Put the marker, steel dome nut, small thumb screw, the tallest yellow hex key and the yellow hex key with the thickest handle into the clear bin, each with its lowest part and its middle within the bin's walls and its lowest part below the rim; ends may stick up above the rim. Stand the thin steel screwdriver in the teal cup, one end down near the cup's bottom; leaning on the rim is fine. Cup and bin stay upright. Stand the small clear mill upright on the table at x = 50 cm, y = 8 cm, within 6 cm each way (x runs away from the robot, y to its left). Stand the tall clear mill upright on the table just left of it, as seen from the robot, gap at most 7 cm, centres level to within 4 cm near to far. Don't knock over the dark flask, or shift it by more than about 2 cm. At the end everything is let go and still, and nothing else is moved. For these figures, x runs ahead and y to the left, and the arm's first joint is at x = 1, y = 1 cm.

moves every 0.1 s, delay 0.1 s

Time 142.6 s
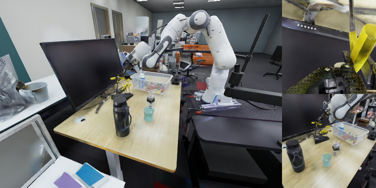C529 R449583466432573495506500400017e593487471

R537431514509501492490
R548442518511501490490
R557457520513500489490
R561473521513500488490
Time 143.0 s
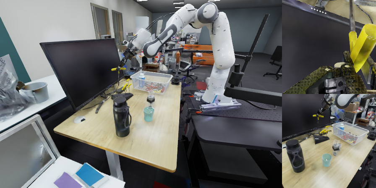C529 R455564471437578502507508401017e602479468

R552486516510501490490
R551494518511500490490
R552498521512499489490
R555500526513498488490
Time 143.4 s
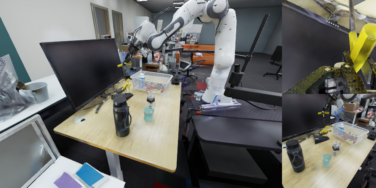C529 R466561476445583509510517402017e611473464

R545498522511499491490
R545500524511499491490
R547503526512497489490
R550506530514496488490
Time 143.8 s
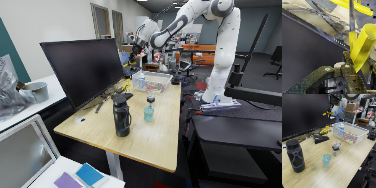C529 R476563482452587514517524404017e616470462

R551509535515496487490
R551511537516495487490
R549512536515495487490
R548513536515494487490
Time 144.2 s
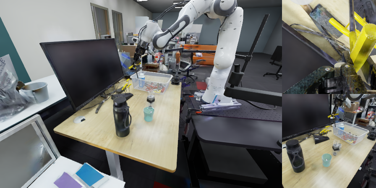C529 R486568491462590521527532409017e619469461

R548514536514494487490
R547514535514493487490
R547515535514493486490
R547516534513493486490
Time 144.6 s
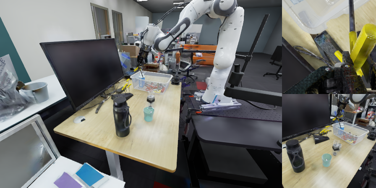C529 R496575500472592527539537416017e620469462

R545517533513493486490
R544519531512492486490
R544522529511491486490
R542524527510491486490
